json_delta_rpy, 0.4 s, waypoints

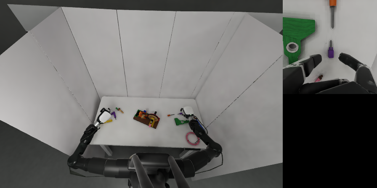R 547 -390 107, 35 11 -93, 91 20 36, 30, tips -8 124 177, -6 176 177, -9 119 109, -35 125 113, -59 129 105. L 497 380 228, 91 24 -33, 34 -90 29, 32, tips 8 122 181, 8 177 179, 12 121 112, 39 124 115, 64 129 106. Camera -107 55 1200, 64 -1 -77, 1 -100 1

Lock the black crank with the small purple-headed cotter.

{"right": {"position": {"x": 45.3, "y": -28.4, "z": -54.4}, "rotation": {"roll": -12.1, "pitch": 17.5, "yaw": -5.3}, "grip": 0.33, "thumb": {"thumb_x": 0.1, "thumb_y": 0.5, "thumb_z": -0.1}, "index": {"index_x": 0.1, "index_y": -0.5, "index_z": -0.1}, "middle": {"middle_x": 0.0, "middle_y": 0.0, "middle_z": -0.1}, "ring": {"ring_x": 0.0, "ring_y": 0.0, "ring_z": -0.1}}, "left": {"position": {"x": 0.0, "y": 0.0, "z": 0.1}, "grip": 0.37, "thumb": {"thumb_x": -0.1, "thumb_y": 0.8, "thumb_z": -0.2}, "index": {"index_x": 0.0, "index_y": -0.2, "index_z": 0.0}}}
